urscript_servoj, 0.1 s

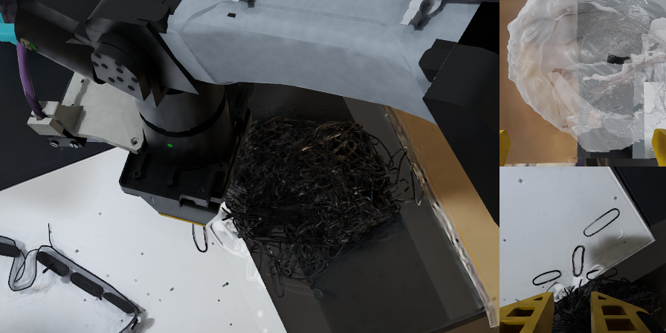R joints 37 111 79 -61 0 -14, 273 -101 43, -4 -3 -100, 77 -63 -1, 21. L joints 12 76 98 -83 6 10, 275 347 309, 50 0 -87, 1 -100 0, 93. Camera -61 -3 889, 36 -15 -92, -38 -92 0
servoj([0.6416, 1.9394, 1.3849, -1.0704, -0.0018, -0.2382]) # right
rq_move(198) # right
servoj([0.2088, 1.3276, 1.7110, -1.4418, 0.1086, 0.1765]) # left
rq_move(0) # left

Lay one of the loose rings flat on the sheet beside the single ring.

servoj([0.6316, 1.9233, 1.3631, -1.0244, 0.0004, -0.2212]) # right
rq_move(196) # right
